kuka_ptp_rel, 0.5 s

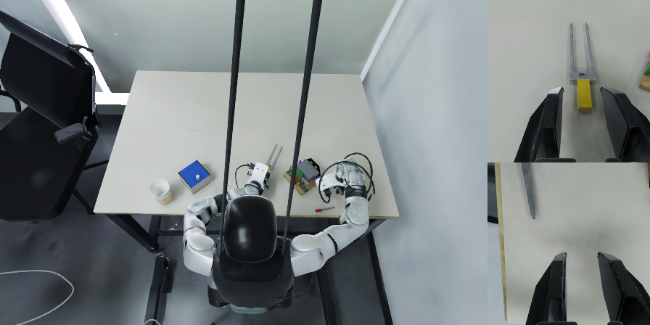R joints -62 -69 52 40 -10 -22 81, 297 -335 59, 1 -10 -100, 97 24 -1, 22. L joints -61 22 -69 12 -71 13 44, 378 -63 52, 83 -37 -43, -41 -91 -1, 29. Camera -163 33 1019, 51 -1 -86, 1 -100 2

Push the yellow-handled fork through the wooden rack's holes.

R: PTP_REL {A1 8.13, A2 -9.50, A3 -1.83, A4 -29.12, A5 4.15, A6 20.73, A7 -2.19}
R: GRIP(23.2)
L: PTP_REL {A1 0.05, A2 -4.64, A3 -1.14, A4 9.81, A5 1.82, A6 -3.36, A7 -4.43}
L: GRIP(29.9)
